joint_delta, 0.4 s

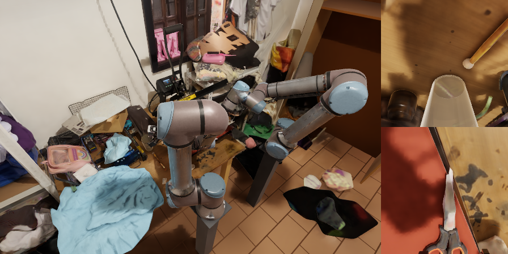R joints 108 -111 139 -139 -67 -44, 279 38 183, 19 47 -86, -93 38 0, 50. L joints 57 -86 146 -177 -55 -48, 501 319 102, 63 27 -73, -41 91 -1, 80. Camera -302 691 1018, 56 -47 -69, -64 -76 0

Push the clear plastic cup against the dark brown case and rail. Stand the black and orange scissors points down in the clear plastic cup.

R499500500501500499499 L484508548439473480444
